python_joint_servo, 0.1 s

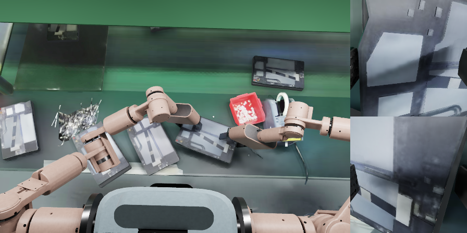R joints 2 49 -24 -113 81 43 88, 330 -246 77, 14 41 -90, -23 -87 -43, 82. L joints -127 -113 149 -79 -33 93 -61, 392 -77 76, -3 -41 -91, -20 -89 41, 82. Camera 46 -11 1159, 33 0 -94, 3 -100 1
right.servo_j([0.030, 0.847, -0.421, -1.970, 1.409, 0.748, 1.544])
right.gripper.move(0.082)
left.servo_j([-2.218, -1.966, 2.609, -1.386, -0.576, 1.620, -1.064])
left.gripper.move(0.082)

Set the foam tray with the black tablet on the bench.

right.servo_j([0.019, 0.844, -0.472, -1.970, 1.374, 0.701, 1.537])
left.servo_j([-2.197, -1.987, 2.645, -1.343, -0.565, 1.578, -1.059])
